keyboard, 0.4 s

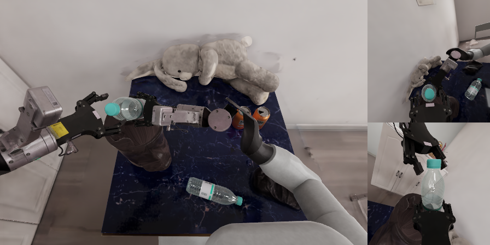R -148 466 335, -97 12 22, 11 -60 79, 62. L -173 378 266, 60 38 71, 58 40 -71, 69. Camera 823, 0 85 53, 100 0 0

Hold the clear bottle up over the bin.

R> x41 L> a8 r5 s10
